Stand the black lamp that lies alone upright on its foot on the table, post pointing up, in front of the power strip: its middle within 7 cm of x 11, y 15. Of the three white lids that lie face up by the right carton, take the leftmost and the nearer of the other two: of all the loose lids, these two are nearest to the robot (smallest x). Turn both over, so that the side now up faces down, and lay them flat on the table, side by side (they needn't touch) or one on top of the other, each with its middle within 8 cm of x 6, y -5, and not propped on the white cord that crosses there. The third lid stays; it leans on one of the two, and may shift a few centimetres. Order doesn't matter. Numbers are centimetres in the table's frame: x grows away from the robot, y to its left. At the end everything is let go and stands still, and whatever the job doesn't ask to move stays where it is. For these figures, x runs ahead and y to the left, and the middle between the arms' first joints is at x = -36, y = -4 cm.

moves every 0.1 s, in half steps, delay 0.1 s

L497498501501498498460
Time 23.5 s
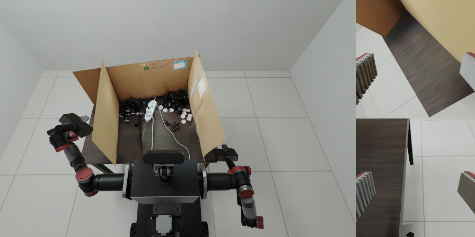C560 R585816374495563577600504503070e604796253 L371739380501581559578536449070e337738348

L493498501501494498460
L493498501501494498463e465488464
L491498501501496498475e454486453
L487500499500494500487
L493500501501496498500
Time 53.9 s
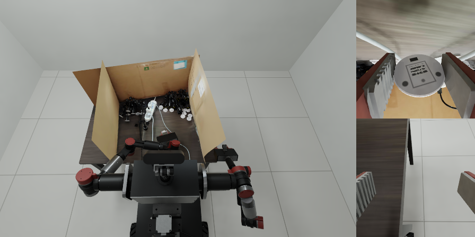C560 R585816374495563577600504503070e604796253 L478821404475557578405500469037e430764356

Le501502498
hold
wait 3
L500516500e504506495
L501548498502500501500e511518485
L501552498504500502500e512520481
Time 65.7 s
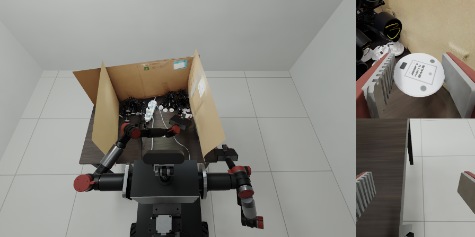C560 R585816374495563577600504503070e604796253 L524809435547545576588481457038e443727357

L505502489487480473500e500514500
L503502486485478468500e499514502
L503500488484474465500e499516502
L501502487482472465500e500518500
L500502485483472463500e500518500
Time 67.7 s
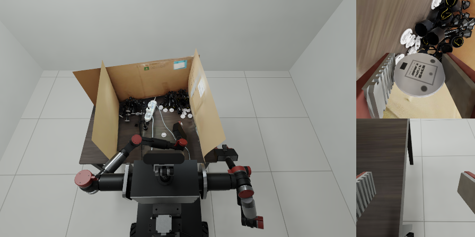C560 R585816374495563577600504503070e604796253 L509812416504545589445427540038e442749354

L462508471492458458500e498524495
L460508471495456459500e499524491
L460510471494456461500e499522491
L462512471496458464500e499520493
L462510471497460466500e499520491
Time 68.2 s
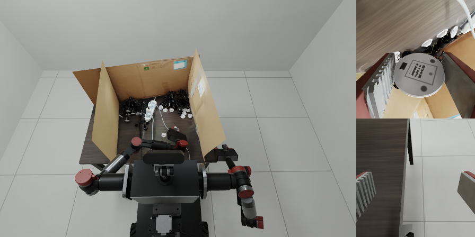C560 R585816374495563577600504503070e604796253 L498814408487552585410458512038e442755352

L463510470498460469500e499520493
L465510470499462471500e499520491
L467508471500464474500e499518493
L468508474501466477500e499516493
L469508474501468481500e499514493
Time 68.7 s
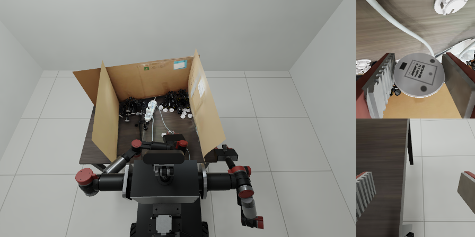C560 R585816374495563577600504503070e604796253 L489816400473558577404484479038e441760350

L474506474501472483500e500514494
L477504477502476484500e498512495
L478504480502478486500e498510495
L482504482500480489500e500508496
L486504488501484492500e502506494
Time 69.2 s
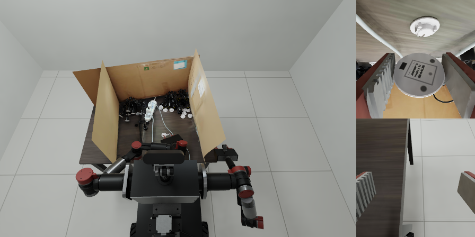C560 R585816374495563577600504503070e604796253 L483817395465561571410497457038e441763349

L490502492502490494500e502506496
L494500493e501502498
Le501500498
hold
hold
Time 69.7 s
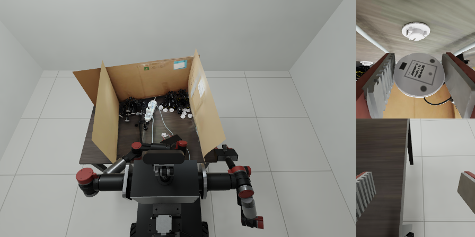C560 R585816374495563577600504503070e604796253 L482818393463561570412500453038e441765348

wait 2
L501522498502500501500e504512491
L503562493506504502500e506532474
L503570488507506503500e505536472
L501534492e504518484
L501506498
hold
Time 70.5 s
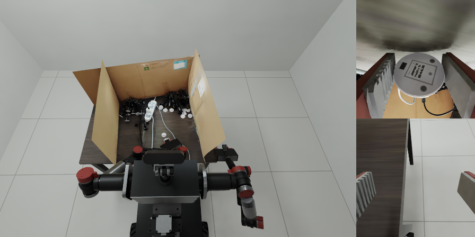C560 R585816374495563577600504503070e604796253 L482829391464558573410500456038e442769344

hold
hold
L500500500500500500518
L500500500500500500518
L500500500500500500510
hold
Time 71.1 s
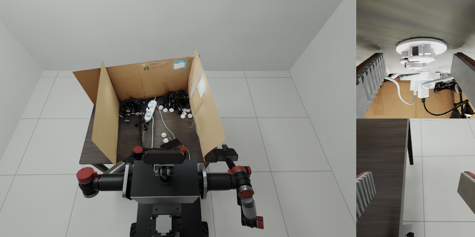C560 R585816374495563577600504503070e604796253 L482829391464558573410500456055e441768345

hold
hold
L504470491485500494500
L510438480473500487500
L516426472471500486500
L517428464469500485500e493438538
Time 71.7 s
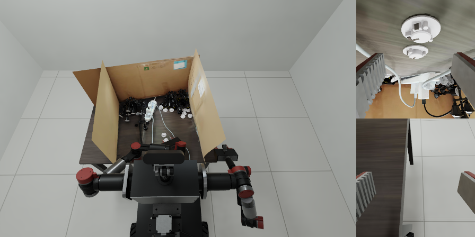C560 R585816374495563577600504503070e604796253 L484818387469572562410499456055e439764350

L511460479484500491500e496454524
L503488497
hold
hold
hold
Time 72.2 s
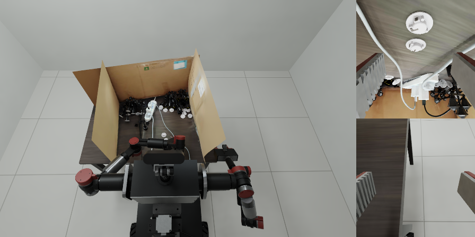C560 R585816374495563577600504503070e604796253 L486813385472577557410500456055e439757354

hold
hold
hold
hold
hold
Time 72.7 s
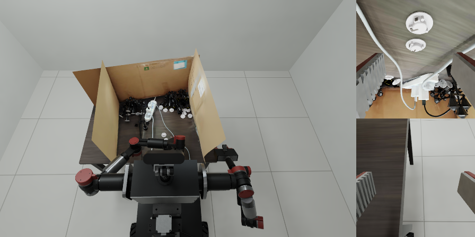C560 R585816374495563577600504503070e604796253 L486813385472577557410500456055e439757354

hold
hold
hold
hold
hold
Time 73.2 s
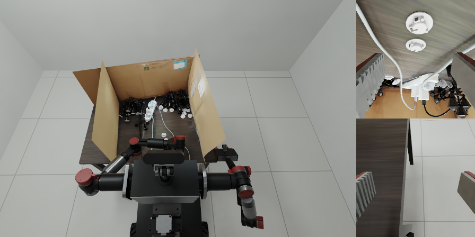C560 R585816374495563577600504503070e604796253 L486813385472577557410500456055e439757354

done
